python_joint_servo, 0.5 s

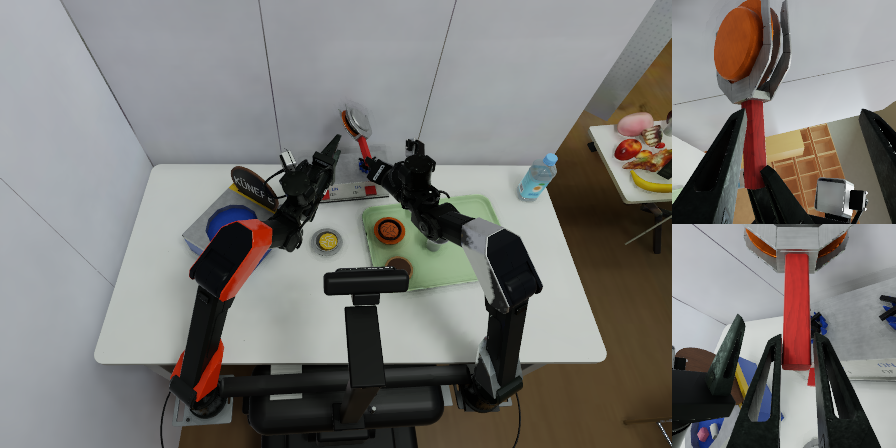R joints 29 111 -76 -25 3 43, 467 -63 224, 83 51 -20, 26 -69 -68, 16. L joints -36 120 -75 -61 8 -82, 480 14 261, 87 -46 19, -21 0 98, 67. Camera -169 40 955, 53 -2 -85, -1 -100 1
right.servo_j([0.509, 1.941, -1.321, -0.444, 0.054, 0.747])
right.gripper.move(0.016)
left.servo_j([-0.633, 2.097, -1.302, -1.057, 0.136, -1.425])
left.gripper.move(0.067)

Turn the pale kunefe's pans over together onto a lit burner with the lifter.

right.servo_j([0.552, 1.996, -1.270, -0.704, 0.048, 1.090])
right.gripper.move(0.000)
left.servo_j([-0.629, 2.102, -1.303, -1.053, 0.132, -1.425])
left.gripper.move(0.057)
